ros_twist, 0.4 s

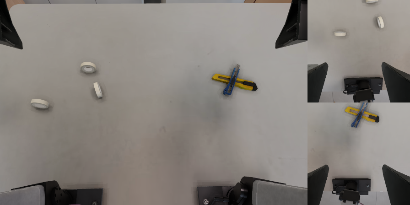R 269 -273 318, 48 1 -88, -1 -100 -2, 87. L 275 271 314, 48 -2 -88, 0 -100 2, 87. Camera 44 -1 580, 39 -2 -92, -2 -100 1

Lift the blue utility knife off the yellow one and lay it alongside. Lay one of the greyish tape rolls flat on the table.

right_twist: {linear: {x: 0.036, y: -0.008, z: -0.067}, angular: {x: -0.01, y: -0.03, z: -0.12}}
right_gripper: {position: 0.040}
left_twist: {linear: {x: 0.007, y: 0.012, z: -0.069}, angular: {x: 0.02, y: 0.23, z: -0.04}}
left_gripper: {position: 0.070}
